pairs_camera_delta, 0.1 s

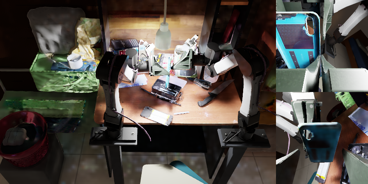R 187 -131 1288, -100 -3 -2, -1 -6 100, 87. L 143 -98 1251, 100 -6 1, 2 5 -100, 2. Camera 1033, 0 -70 -72

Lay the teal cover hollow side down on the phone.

R: position x=-2 y=+0 z=+0 rotation rx=+0.0 ry=+0.0 rz=+0.0 | L: position x=+0 y=+0 z=-1 rotation rx=+0.1 ry=+0.1 rz=+0.1 grip=-2
